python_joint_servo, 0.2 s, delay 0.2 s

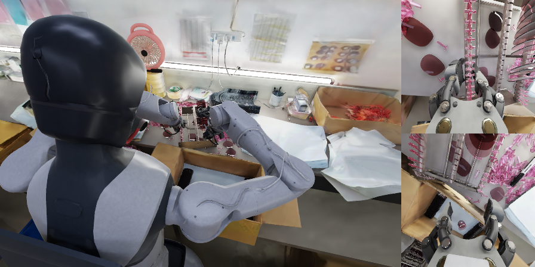R joints 4 -31 11 -110 -4 13 76, 449 -195 260, 31 24 -92, 62 -78 1, 77. L joints 144 92 -133 -82 -114 35 14, 547 -4 203, 54 -6 -84, 30 -92 26, 16. Camera -181 -279 935, 68 15 -71, 22 -98 0
right.servo_j([0.071, -0.538, 0.195, -1.921, -0.065, 0.226, 1.325])
right.gripper.move(0.077)
left.servo_j([2.517, 1.599, -2.322, -1.426, -1.984, 0.613, 0.246])
left.gripper.move(0.016)

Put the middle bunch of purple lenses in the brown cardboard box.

right.servo_j([0.159, -0.751, 0.109, -1.723, -0.065, 0.430, 1.299])
right.gripper.move(0.078)
left.gripper.move(0.000)
